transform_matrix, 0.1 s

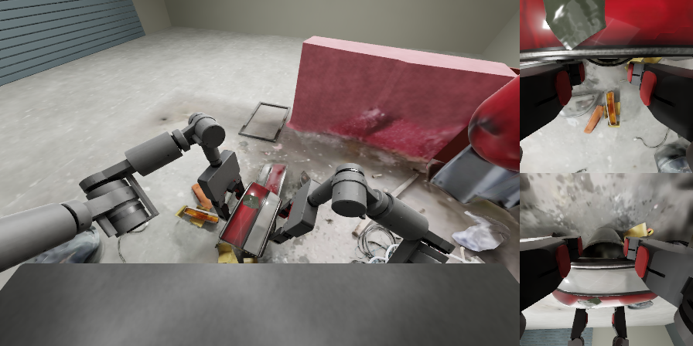R 456 -80 246, 11 30 -95, -93 37 0, 106. L 542 119 251, -8 -12 -99, -88 48 1, 106. Base. Camera 136 2 995, 64 0 -77, 0 -100 0
right matrix: -0.355 -0.928 0.115 0.456 -0.879 0.374 0.296 -0.080 -0.317 0.004 -0.948 0.246; gripper: 0.106
left matrix: -0.474 -0.877 -0.078 0.542 -0.868 0.481 -0.125 0.119 0.147 0.008 -0.989 0.251; gripper: 0.106
base: 0.000 0.000 0.000

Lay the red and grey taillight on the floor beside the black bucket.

right matrix: -0.355 -0.928 0.116 0.456 -0.879 0.374 0.297 -0.080 -0.319 0.004 -0.948 0.259
left matrix: -0.475 -0.877 -0.078 0.543 -0.868 0.481 -0.126 0.119 0.148 0.008 -0.989 0.264; gripper: 0.105
